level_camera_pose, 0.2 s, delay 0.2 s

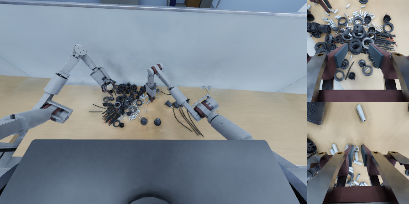R -13 729 437, -1 100 0, 61 0 -79, 18. L -286 609 427, 35 91 -23, -54 -1 -84, 51. Base. Head 0 60. Camera 744, 1 87 49, 100 -1 0
R497682359499600500561500421018 L429652357535591477446499416051 B500500500 E500500

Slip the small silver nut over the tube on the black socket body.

R497682360499600500561500421000 L429652357535591477446499416052
